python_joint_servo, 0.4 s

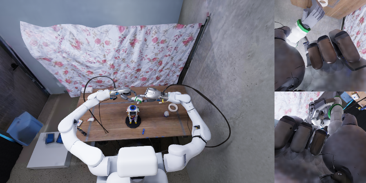R joints -11 -64 -27 -101 -24 58 -3, 479 -55 493, 33 70 -63, -24 -59 -77, 45, tips -49 -128 238, -49 -183 242, -20 -140 138, -1 -142 133, 16 -149 128. L joints -32 61 91 -94 -29 -35 -21, 509 -2 443, -31 -58 -76, 81 -57 11, 25, tips -84 145 212, -84 185 218, -43 152 124, -25 150 119, -8 162 111. Camera -118 13 1284, 65 -4 -76, -6 -100 1
right.servo_j([-0.200, -1.118, -0.470, -1.767, -0.412, 1.011, -0.057])
right.gripper.move(0.045)
right.move_thumb(-0.049, -0.128, 0.238)
right.move_index(-0.049, -0.183, 0.242)
right.move_middle(-0.020, -0.140, 0.138)
right.move_ring(-0.001, -0.142, 0.133)
right.move_little(0.016, -0.149, 0.128)
left.servo_j([-0.554, 1.058, 1.584, -1.638, -0.513, -0.611, -0.360])
left.gripper.move(0.025)
left.move_thumb(-0.084, 0.145, 0.212)
left.move_index(-0.084, 0.185, 0.218)
left.move_middle(-0.043, 0.152, 0.124)
left.move_ring(-0.025, 0.150, 0.119)
left.move_little(-0.008, 0.162, 0.111)

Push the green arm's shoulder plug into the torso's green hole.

right.servo_j([-0.204, -1.087, -0.483, -1.768, -0.440, 0.996, -0.060])
right.gripper.move(0.047)
right.move_thumb(-0.049, -0.129, 0.238)
right.move_index(-0.048, -0.183, 0.242)
left.gripper.move(0.000)
left.move_thumb(-0.084, 0.144, 0.212)
